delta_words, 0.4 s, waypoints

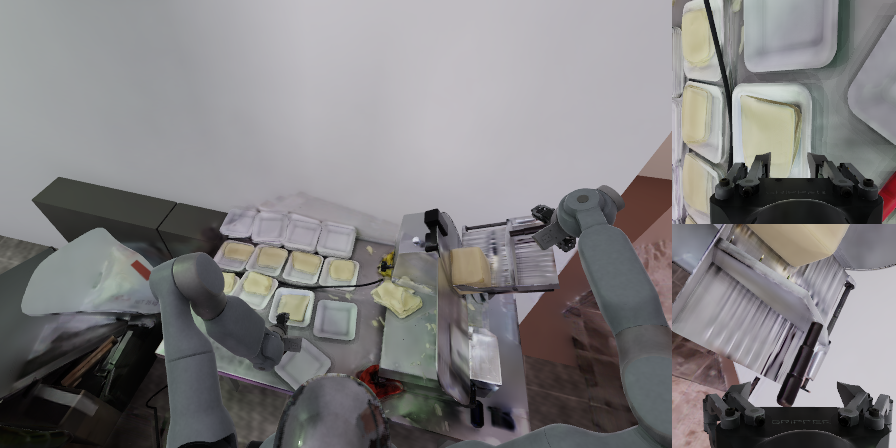R 587 738 632, 29 79 54, -53 -34 78, 88. L -148 1191 584, 9 74 66, -9 67 -74, 39. Camera 1248, 2 75 66, 100 -2 0

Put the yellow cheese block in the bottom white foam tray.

R left 69 down 17 near 28 tipnear 9 ccw 24 tipright 14 open 11 L right 0 tipaway 0 open 1
